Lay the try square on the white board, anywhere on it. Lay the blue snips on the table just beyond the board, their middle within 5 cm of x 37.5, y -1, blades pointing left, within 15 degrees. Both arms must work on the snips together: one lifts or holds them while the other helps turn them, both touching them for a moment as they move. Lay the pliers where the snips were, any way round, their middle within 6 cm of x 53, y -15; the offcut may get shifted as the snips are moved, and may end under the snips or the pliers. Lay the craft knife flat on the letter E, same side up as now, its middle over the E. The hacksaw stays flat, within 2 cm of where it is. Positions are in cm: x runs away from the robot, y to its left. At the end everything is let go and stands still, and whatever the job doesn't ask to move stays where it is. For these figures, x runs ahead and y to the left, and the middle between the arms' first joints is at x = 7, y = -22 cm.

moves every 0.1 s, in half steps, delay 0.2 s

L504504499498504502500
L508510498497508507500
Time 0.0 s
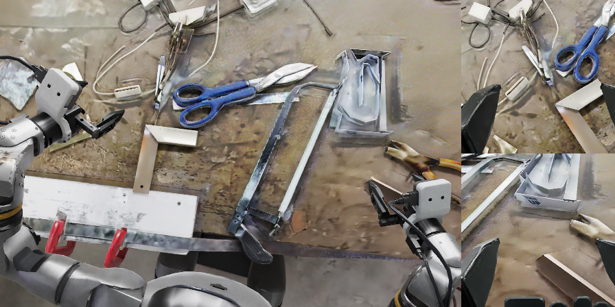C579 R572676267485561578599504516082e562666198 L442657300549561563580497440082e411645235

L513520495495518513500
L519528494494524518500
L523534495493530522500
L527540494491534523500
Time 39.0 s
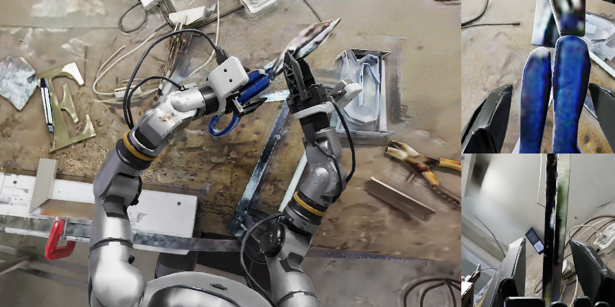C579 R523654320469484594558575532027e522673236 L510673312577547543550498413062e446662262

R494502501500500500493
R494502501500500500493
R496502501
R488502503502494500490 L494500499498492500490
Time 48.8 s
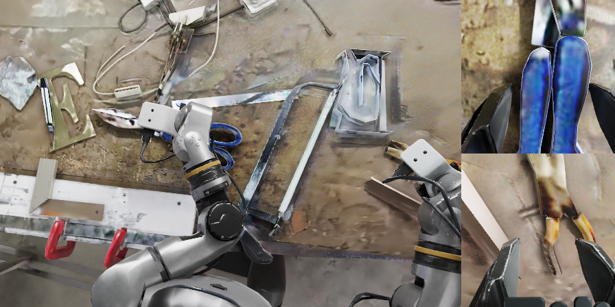C579 R596686269523594526573466560047e567645214 L466701293466594507523501597062e492658246

R528500488499504486500 L503498505502504502513
R524498489500506490500 L505498505
R523494491501508494500 L505498503e504488499
R519492492502508498500 L503498503e504488499
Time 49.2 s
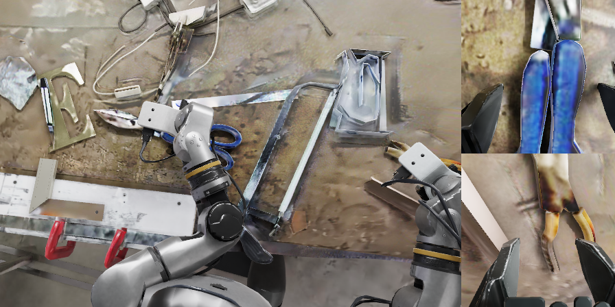C579 R597687268527593524570464562047e567646214 L466701294465593507524501597077e492658246

R519492492502508498500
R515490495504506499500
R515490495503506497500
R513492495504506499500
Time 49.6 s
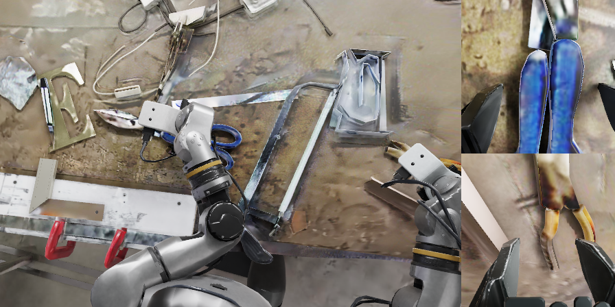C579 R598688267528593523569463562047e567646213 L466701294465593508525501597077e493657246

R511496493
R507498496
R503500497
hold
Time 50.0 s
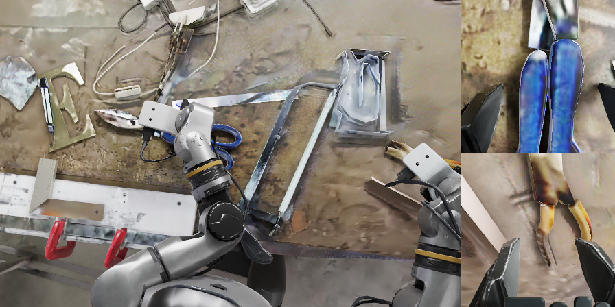C579 R600687267529592524571462559047e567646213 L466701294465593508525501597077e493657246

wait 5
R504512501500498500491 L500490500
R509524504500498500491 L500480500
R514544509500496500492 L493456504500502500500
R517560513 L485436505
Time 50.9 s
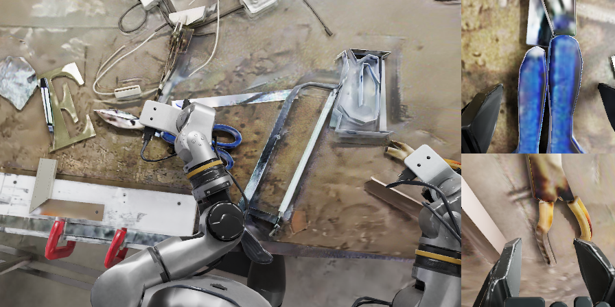C579 R601687266530592524571461559041e567646213 L467701294466594509527501596077e493656246

R518560508 L465426508500504498500
R518550506 L451428511500508498500e485446534
R510532508498496500500 L451444509500508498500e484450530
R504522507 L448462505497510497500
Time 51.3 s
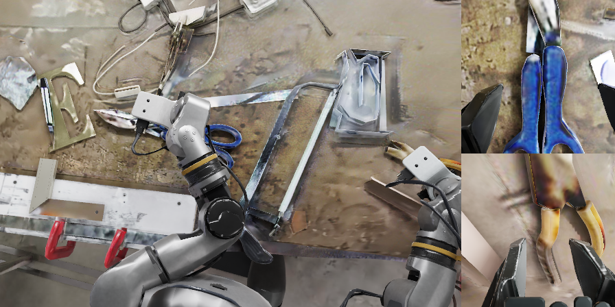C579 R604696268530592525571462559036e566650216 L464691295467594509529501596077e492651249

R503516505 L436470508495512495500
R499514506 L431466513499512494500
R497512505 L434464517499516496500
R493512504 L433464519501518496500
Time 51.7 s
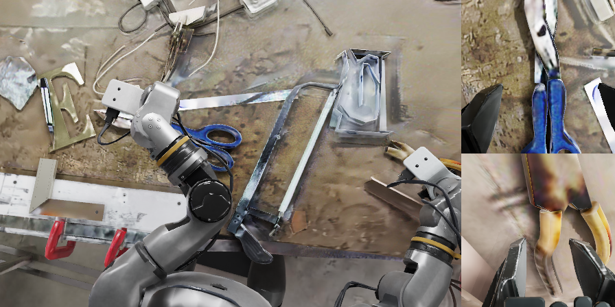C579 R606699268529592525570461560036e565651218 L454684297470595509534502594077e487644256

R491512504 L443466519502514498500
R490512502498498500464 L458474513502512498500
R490512502498498500464 L468478513502510500500e466472514
R491508504498498500477 L475482510e477476507
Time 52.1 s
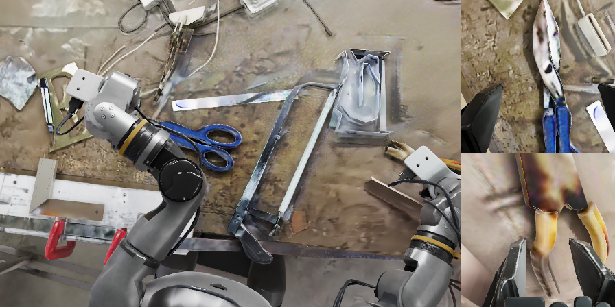C579 R606700269530592525570461560030e564651219 L442679299474596510541502591077e477640262

R492508502498498500477 L489490505
R492508502498498502477
R492508502 L497496503
R494494501 L497496503
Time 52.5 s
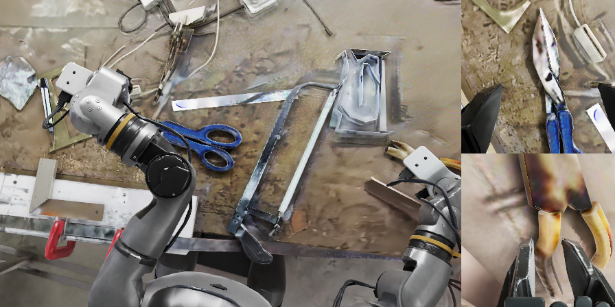C579 R606700269531592525570460560024e564651219 L439677300475596511544502590077e474637264

R494482501 L497496503
R491462504 L498496502
R493446506 L498496502
R500438510
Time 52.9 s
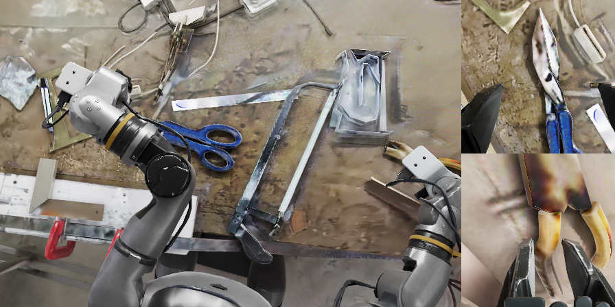C579 R605700269529593524570462561024e565651219 L439677300475596511544501590077e474637264

R504442509505502497490
R504458507
R505462505
R506462507
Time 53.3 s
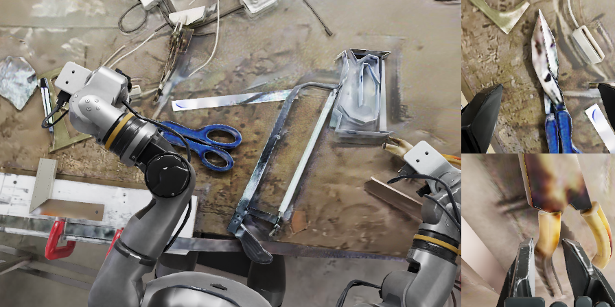C579 R603693270527593523570464562024e565648219 L439677300475596511544501590077e474637264

R506460507505502495490
R508464507503502495490 Le500488498
R506464507503502495490 Le500486498
R506464507505502495490 L499504496
